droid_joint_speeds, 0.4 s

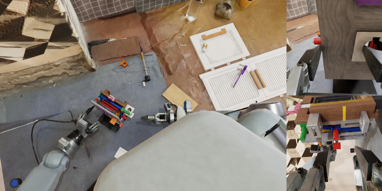R joints -65 53 -31 57 104 -11 -68, 268 -84 149, 52 85 3, -1 4 -100, 39. L joints 34 -41 56 -70 -48 -38 21, 410 78 174, 43 -87 -25, -90 -44 0, 60. Camera 98 18 1202, 25 -15 -96, -52 -85 0

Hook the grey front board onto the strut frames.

[0.00, 0.00, 0.00, 0.00, 0.00, 0.00, 0.00, 0.61, 0.01, -0.01, 0.00, 0.02, 0.00, -0.01, 0.01, 0.52]
